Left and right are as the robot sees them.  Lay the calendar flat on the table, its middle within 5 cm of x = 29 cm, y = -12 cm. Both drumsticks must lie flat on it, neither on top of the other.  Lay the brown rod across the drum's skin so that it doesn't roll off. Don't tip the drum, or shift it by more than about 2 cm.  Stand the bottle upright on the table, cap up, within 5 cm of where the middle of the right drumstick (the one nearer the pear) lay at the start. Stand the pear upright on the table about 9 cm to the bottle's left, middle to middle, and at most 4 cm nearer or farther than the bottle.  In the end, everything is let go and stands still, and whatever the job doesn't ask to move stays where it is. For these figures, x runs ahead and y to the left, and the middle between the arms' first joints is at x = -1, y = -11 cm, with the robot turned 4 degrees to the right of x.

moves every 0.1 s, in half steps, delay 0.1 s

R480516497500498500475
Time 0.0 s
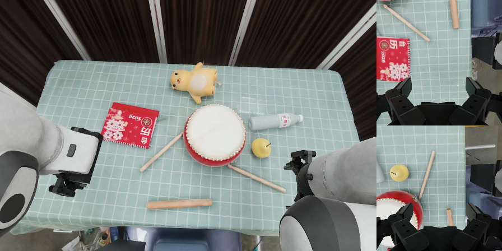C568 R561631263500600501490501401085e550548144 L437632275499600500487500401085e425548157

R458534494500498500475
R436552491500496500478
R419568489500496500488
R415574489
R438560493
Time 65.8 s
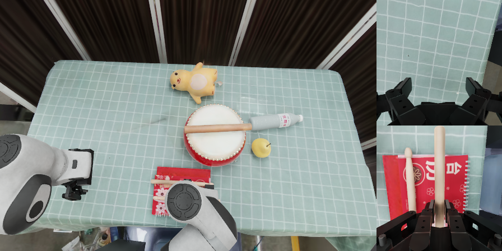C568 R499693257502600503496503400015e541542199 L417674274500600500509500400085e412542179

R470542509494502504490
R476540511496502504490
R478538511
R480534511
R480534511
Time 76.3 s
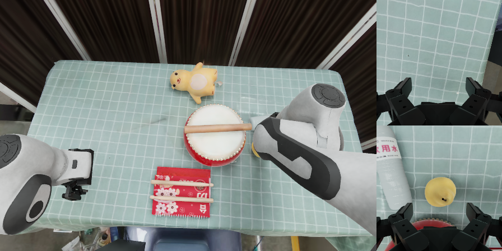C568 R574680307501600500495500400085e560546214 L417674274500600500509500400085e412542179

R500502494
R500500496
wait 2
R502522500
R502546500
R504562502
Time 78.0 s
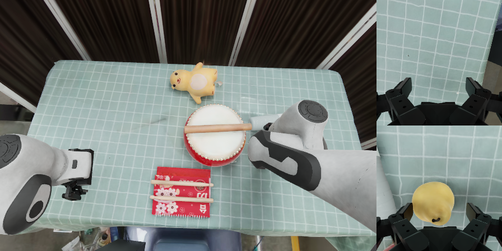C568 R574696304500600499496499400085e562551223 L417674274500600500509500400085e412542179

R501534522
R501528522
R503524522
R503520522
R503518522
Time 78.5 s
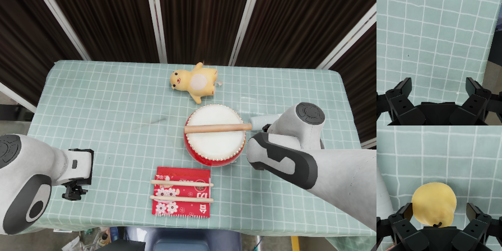C568 R574698304500600499496499400085e562552225 L417674274500600500509500400085e412542179

R503518522
R503518522
R501516520502500500489
R501512516502500500489
R500506510500500500482
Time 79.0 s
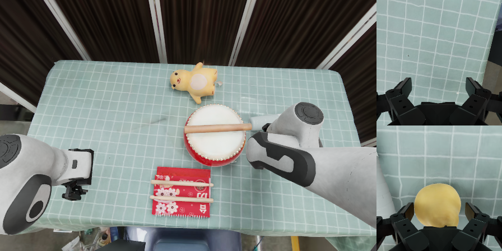C568 R574699305500600500495500400077e563553227 L417674274500600500509500400085e412542179

R500500504500500500490
R500498500500500500460
R500500496500500502460
R500500496500500502460
R500500496500500502460
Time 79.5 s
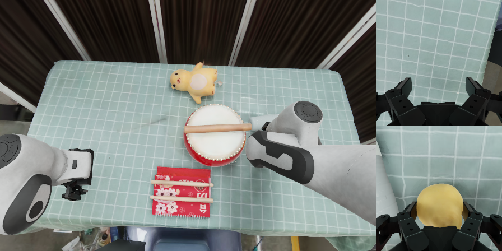C568 R574700307501600500495500400068e563554228 L417674274500600500509500400085e412542179

hold
hold
hold
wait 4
R498500496
R498500496
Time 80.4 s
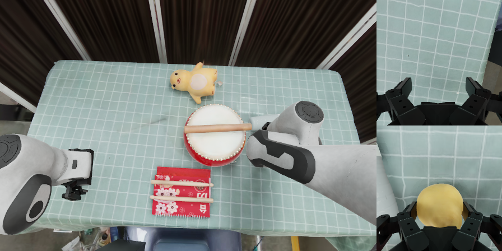C568 R575700307500600500495500400068e563554227 L417674274500600500509500400085e412542179

R498500496
R498500496
R498500496
R498500496
R498500496
R498500496
R498472490498504500490
R495444482498506500490
R490432456498510498490
R485424431498512498490
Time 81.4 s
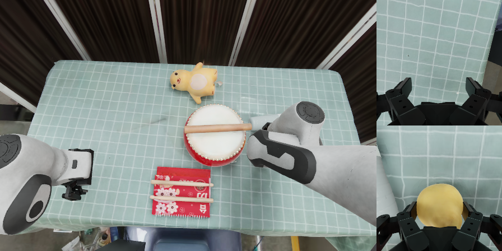C568 R574698306499600500494500400068e563552225 L417674274500600500509500400085e412542179

R480422411498514498490
R483436423498512498490
R473450419498512498490
R463462415498512498490
R454470408498512500490
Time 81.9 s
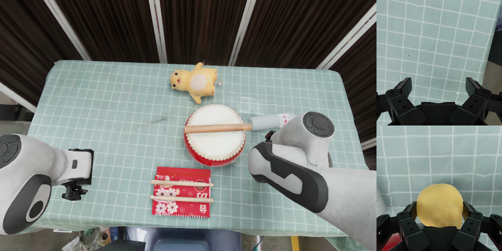C568 R572692294500600500490500401068e560546215 L417674274500600500509500400085e412542179

R459472428500512500490
R447472438504512498490
R436472449504512498490
R420476447504512498490
R432476459504510498490
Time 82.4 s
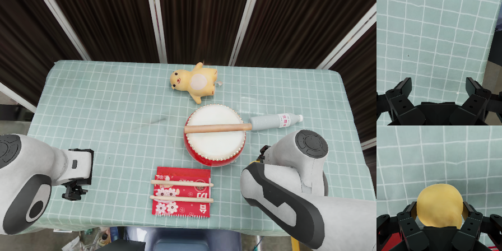C568 R564691281499600498485498401068e557543206 L417674274500600500509500400085e412542179

R437490465506510498490
R443498472506512498490
R447506476504512498490
R453506482504510498490
R470512491504506498490
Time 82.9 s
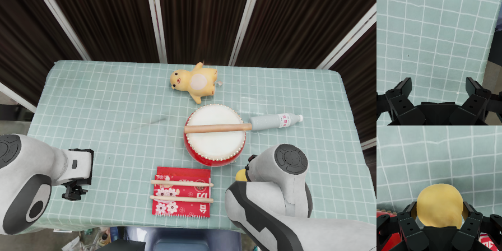C568 R553692273500600498481498402068e553542202 L417674274500600500509500400085e412542179

R482516501504506500490
R490516504
R492518508
R494520510
R494518512
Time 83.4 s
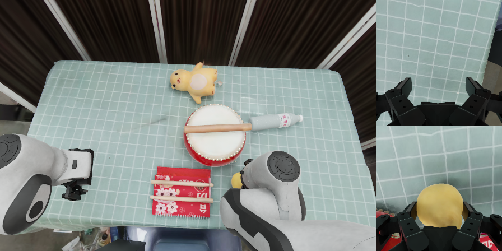C568 R550695271499600499479499402068e553542204 L417674274500600500509500400085e412542179

R496518512
R496518512
R499516514
R499512514
R499506516
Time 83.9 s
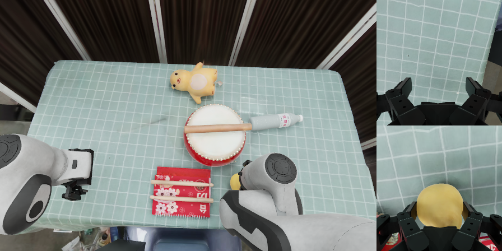C568 R550699271499600499479499402068e554543207 L417674274500600500509500400085e412542179

R499502516
R499498518
R499498518
R499498518
R499498516502502498516
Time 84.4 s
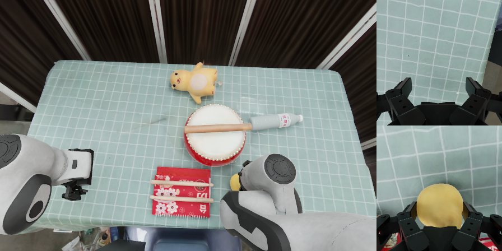C568 R550699271499600500478499402068e554544209 L417674274500600500509500400085e412542179

R496500512500500498516
R496500508500500498516
R498502502500500500510
hold
hold
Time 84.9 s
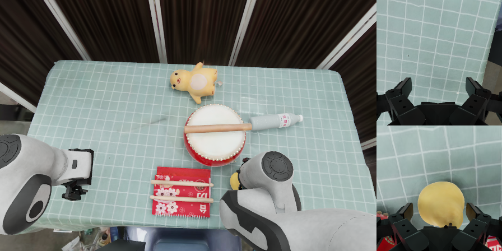C568 R549699273500600500478500402084e554544209 L417674274500600500509500400085e412542179

hold
hold
hold
hold
hold
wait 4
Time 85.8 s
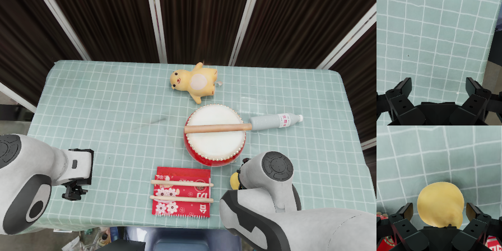C568 R549699273500600500477500403084e554544210 L417674274500600500509500400085e412542179

hold
R502472500500496504500
R504444502500494508500
R519404515501488516500
R535372525499482520500
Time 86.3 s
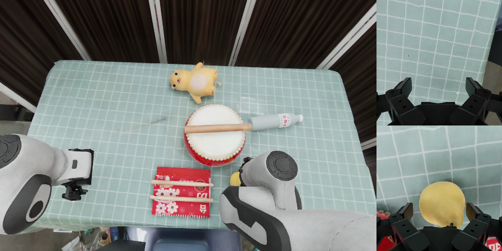C568 R550696274496600501480500402084e554543206 L417674274500600500509500400085e412542179

R550382540499480522500
R560402550501482520500
R564432553499484520500
R542464536497488516500
R540484540495488514500
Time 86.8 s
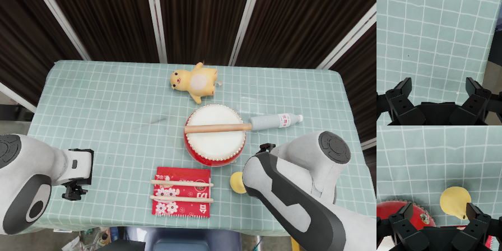C568 R562679283485599503489501401084e555540197 L417674274500600500509500400085e412542179

R542498548493488514500
R550504560493488516500
R542506550493490514500
R544508558493490514500
R543508566493490516500
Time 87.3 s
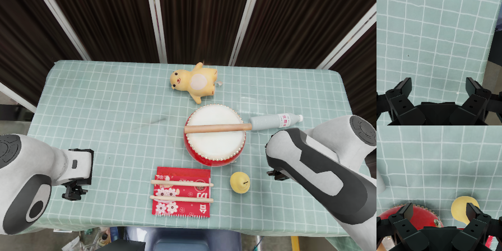C568 R571679290479598502494501400084e559542203 L417674274500600500509500400085e412542179

R545506576495488518500
R535504563495490514500
R535506569495490516500
R533504575495490516500
R536502587495488518500
